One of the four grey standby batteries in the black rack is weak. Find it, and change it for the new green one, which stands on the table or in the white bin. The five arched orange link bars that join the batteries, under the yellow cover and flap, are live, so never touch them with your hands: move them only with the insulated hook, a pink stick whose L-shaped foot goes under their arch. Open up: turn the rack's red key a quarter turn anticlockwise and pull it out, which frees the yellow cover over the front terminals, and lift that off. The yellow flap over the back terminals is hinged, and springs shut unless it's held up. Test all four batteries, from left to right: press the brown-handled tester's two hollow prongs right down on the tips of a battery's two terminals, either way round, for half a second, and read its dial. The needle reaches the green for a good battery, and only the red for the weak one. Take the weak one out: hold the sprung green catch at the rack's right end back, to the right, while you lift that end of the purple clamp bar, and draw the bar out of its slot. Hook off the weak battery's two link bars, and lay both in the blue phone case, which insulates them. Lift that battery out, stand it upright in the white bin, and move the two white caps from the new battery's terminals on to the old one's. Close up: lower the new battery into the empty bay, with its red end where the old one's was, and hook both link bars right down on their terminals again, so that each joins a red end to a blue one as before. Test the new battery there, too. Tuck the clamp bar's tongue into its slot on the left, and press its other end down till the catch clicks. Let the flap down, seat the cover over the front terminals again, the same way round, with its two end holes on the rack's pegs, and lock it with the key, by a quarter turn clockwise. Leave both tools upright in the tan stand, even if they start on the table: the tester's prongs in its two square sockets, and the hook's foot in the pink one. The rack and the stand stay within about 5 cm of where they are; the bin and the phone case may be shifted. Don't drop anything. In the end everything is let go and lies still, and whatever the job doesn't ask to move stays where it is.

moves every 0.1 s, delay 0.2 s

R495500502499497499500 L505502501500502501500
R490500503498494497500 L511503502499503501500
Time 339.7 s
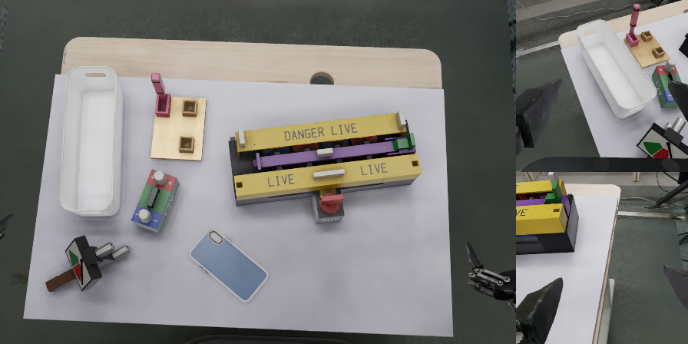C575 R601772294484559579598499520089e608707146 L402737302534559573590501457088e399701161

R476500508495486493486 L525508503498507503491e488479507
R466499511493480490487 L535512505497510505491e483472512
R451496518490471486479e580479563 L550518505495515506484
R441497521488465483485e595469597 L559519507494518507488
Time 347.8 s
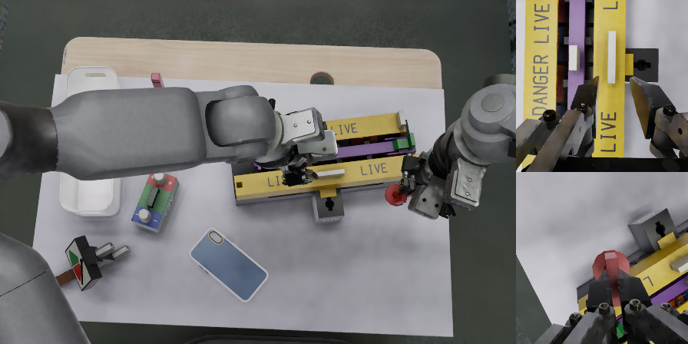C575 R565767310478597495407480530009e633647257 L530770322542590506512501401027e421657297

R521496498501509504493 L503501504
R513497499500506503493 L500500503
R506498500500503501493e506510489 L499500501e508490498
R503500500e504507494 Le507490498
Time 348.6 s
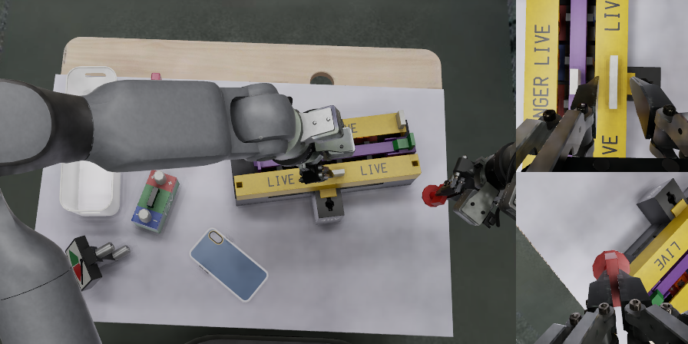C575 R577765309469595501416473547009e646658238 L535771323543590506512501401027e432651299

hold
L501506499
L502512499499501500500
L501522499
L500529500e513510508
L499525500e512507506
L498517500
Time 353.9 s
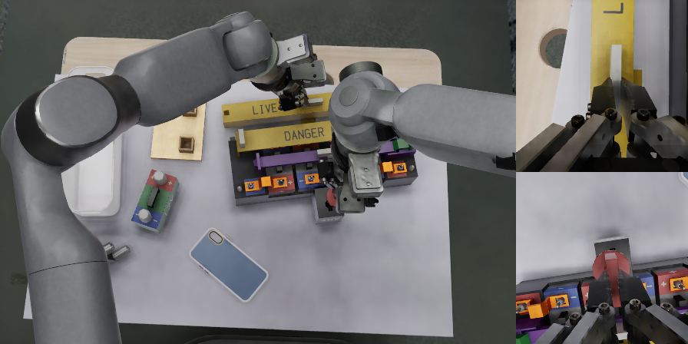C575 R536773311501599487401500489009e602645288 L528798363543590505511501401008e441680308

R499507501
R499503500
hold
hold
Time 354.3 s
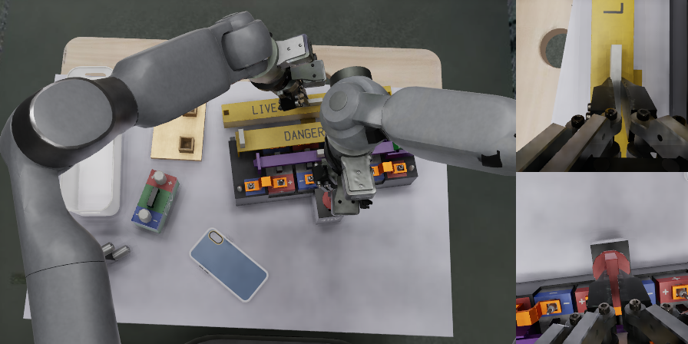C575 R535777311502599486401500488009e600647290 L528798363543590506511501401008e440681308

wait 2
R498501500
R499503500
R499505499
R500506500
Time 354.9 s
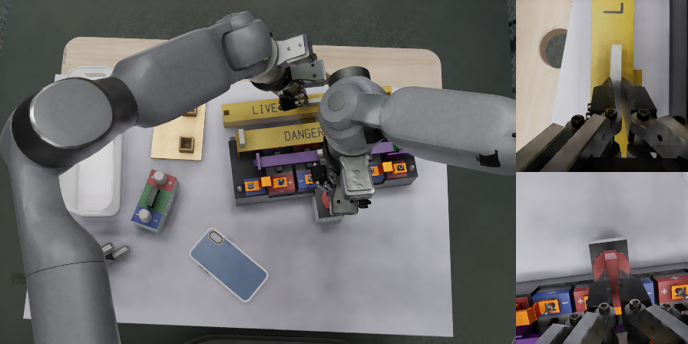C575 R535777311501599486401500488009e599647290 L528798363543590506511501401008e440681308

R501507500
R501508500
R500508499
R500506499
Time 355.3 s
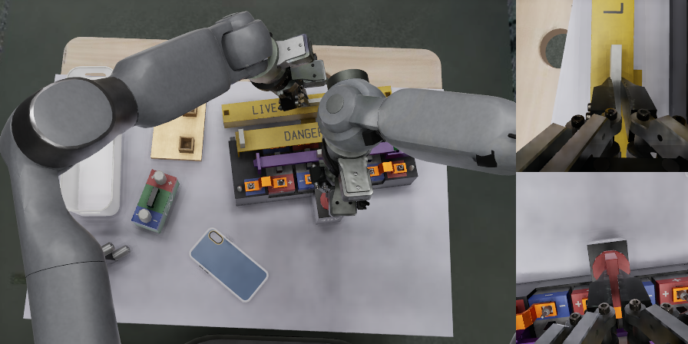C575 R535779311501599486401500488009e599649291 L528798363543590506511501401008e440681308

R500506500
R500507500
R500507500
R500506500
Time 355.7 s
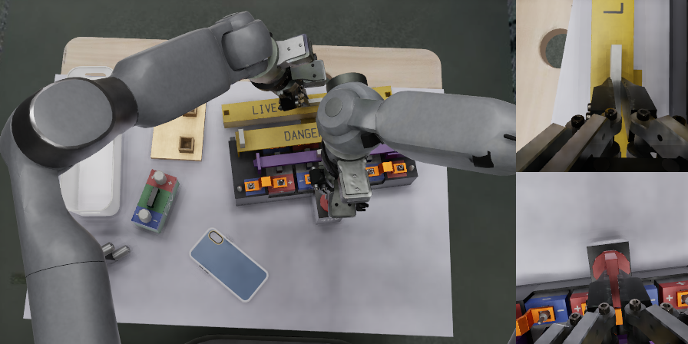C575 R535782311502599486401500488009e599650292 L528798363543590506511501401008e440681308

R500507500
R500505500
R500502500
hold
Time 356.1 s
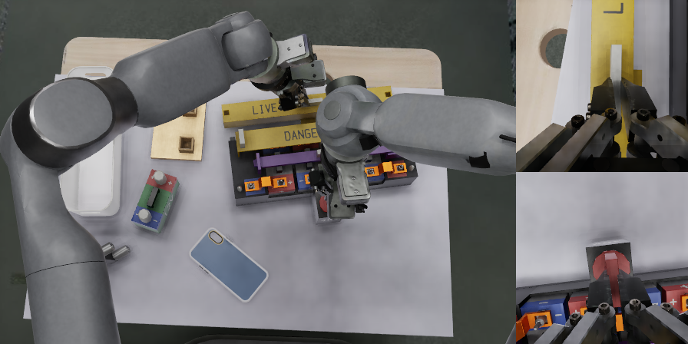C575 R535784311501599486401500488009e598652293 L528798363543590506511501401008e440681308

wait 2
L500500500500500500519
L500500500500500500519
L500500500500500500517
L499501500500500500506
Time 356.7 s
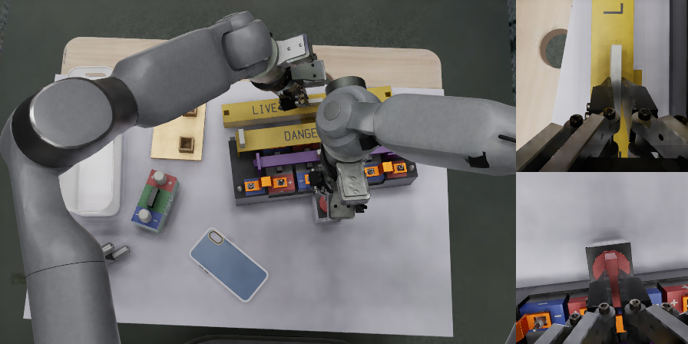C575 R535784311501599486401500488009e598652293 L528798363543590506511501401020e440681308

hold
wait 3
L500494500
L500488500
L498478498
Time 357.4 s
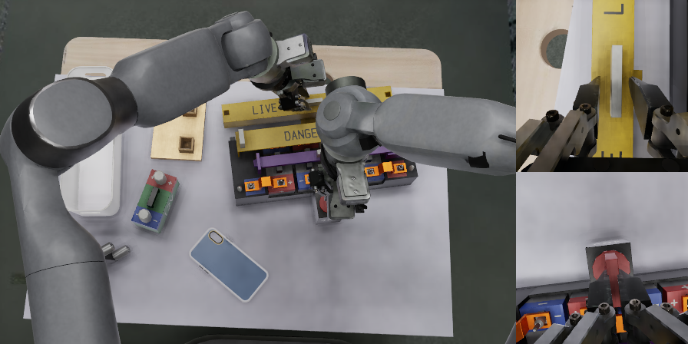C575 R535784311501599486401500488009e598652293 L528797363543590505511501401025e439680307

L496471496
L487467489500499498500
L479466483501498496500
L466465475501497495500
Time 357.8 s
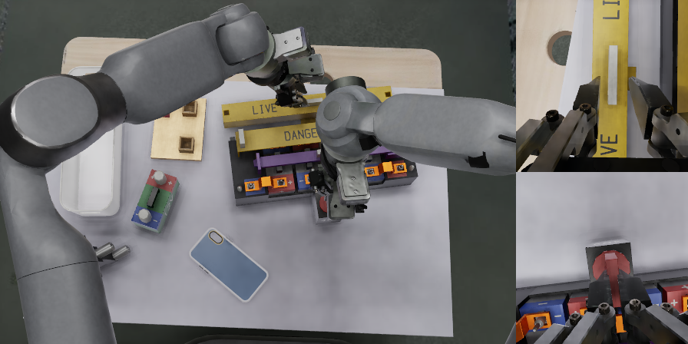C575 R535784311501599486401500488009e598652293 L526789362543590506512501401025e434675306

L462463467501498494500
L456468462501497494500
L454476459502497493500
L451486457502497493500
